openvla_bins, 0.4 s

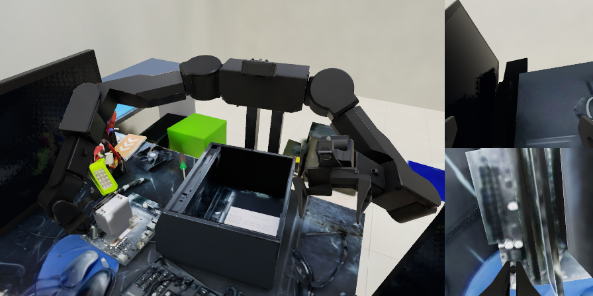R -433 263 891, 17 69 70, 78 34 -52, 5. L 204 127 541, -31 74 -59, -87 2 49, 99. Base. Camera 744, 0 -83 -56

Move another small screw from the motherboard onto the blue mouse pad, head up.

125 128 127 114 108 79 0 128 128 128 128 128 128 253 128 128 128
